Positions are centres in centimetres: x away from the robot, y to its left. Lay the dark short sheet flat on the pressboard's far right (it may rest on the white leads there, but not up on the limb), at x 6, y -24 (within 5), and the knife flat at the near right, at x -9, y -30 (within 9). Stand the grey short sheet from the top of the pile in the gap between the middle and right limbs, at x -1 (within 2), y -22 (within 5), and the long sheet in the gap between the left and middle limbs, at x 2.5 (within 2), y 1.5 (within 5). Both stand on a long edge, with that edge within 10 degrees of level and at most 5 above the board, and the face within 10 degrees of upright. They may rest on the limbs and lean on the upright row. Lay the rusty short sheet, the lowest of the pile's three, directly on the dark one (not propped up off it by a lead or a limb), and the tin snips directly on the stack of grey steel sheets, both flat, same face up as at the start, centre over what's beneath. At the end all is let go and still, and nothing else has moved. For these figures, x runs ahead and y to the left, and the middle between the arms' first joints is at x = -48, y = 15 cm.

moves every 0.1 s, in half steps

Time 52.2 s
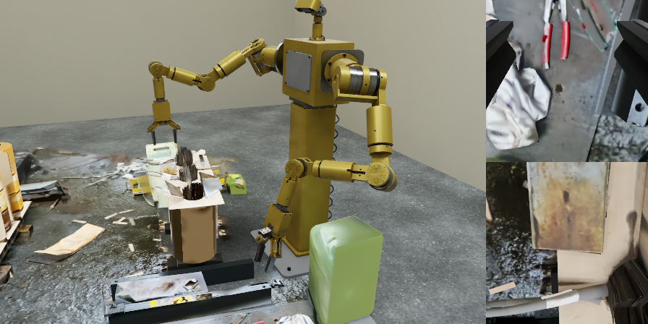C521 R405671759503600509598495519090e457596785 L518727577473596493451493587056e608631562

L509640510499492510500
L513636511500494506500
L507630511500494506500
L508628507
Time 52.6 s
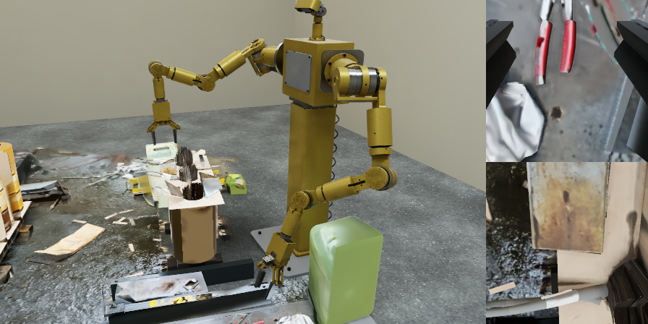C521 R405671759503600509598495519090e457596785 L519759578466594490447490584056e611639575

L505622510
L502608505
L498594506
L498564506
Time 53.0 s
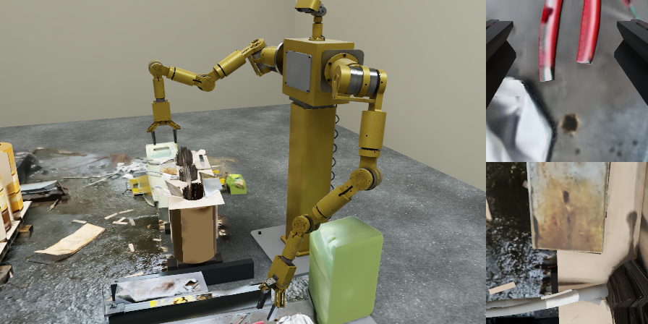C521 R405671759503600509598495519090e457596785 L521780578467594490446490584056e603644586

L498538506
L499518502
L497504501
hold
